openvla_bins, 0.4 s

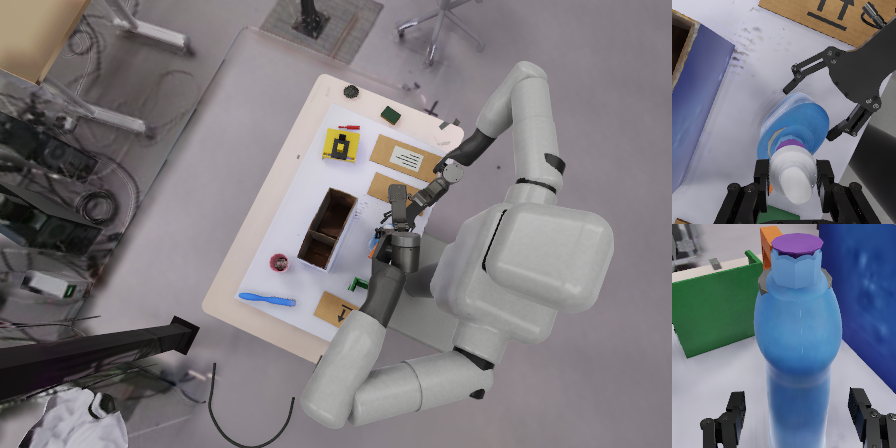R 182 20 1163, -72 68 13, -67 -73 14, 72. L 149 18 1013, 1 -16 99, 100 2 0, 33. Camera 1240, 0 -19 -98

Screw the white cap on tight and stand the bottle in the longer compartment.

116 138 130 128 128 128 253 128 128 128 128 128 128 0
